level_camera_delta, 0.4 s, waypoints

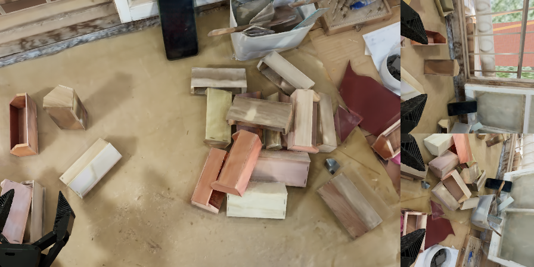R 395 744 250, -55 59 59, 74 1 68, 95. L -292 796 198, 5 21 98, 100 -2 -5, 84. Camera 944, 0 94 35, 100 0 0

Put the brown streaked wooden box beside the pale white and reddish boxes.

L500498492500500500499
